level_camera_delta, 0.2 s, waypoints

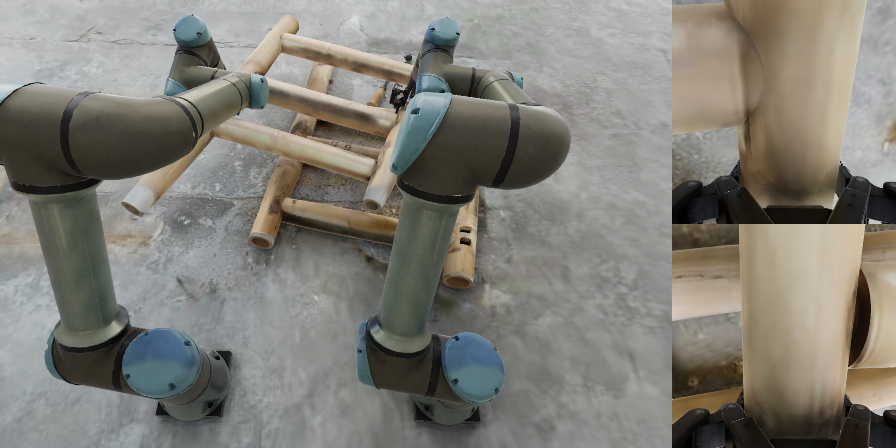R 233 830 877, -7 98 18, -93 -13 35, 71. L -301 826 909, 1 95 31, -90 -12 41, 76. Camera 952, 2 85 52, 100 -2 0

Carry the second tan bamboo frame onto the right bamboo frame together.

R516504501499500500460 L516503502500500500460
